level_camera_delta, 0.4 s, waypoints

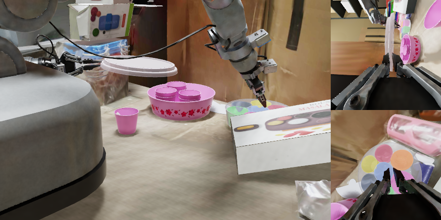R 319 364 1107, 46 85 26, 15 21 -97, 12. L -220 244 1171, 99 -5 10, 5 100 0, 9. Camera 451, 0 33 94, 100 0 0

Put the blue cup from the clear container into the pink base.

R498531500500500500502 L500500500500500500491
